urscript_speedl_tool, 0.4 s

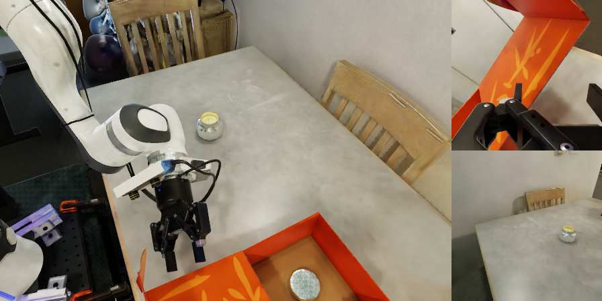R -77 558 210, 23 28 -93, -76 65 1, 71. Camera 673, 0 75 67, 100 0 0

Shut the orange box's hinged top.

speedl(in_tool([0.008, -0.041, 0.077, 0.03, 0.00, -0.07]), a=5)
rq_move(46)
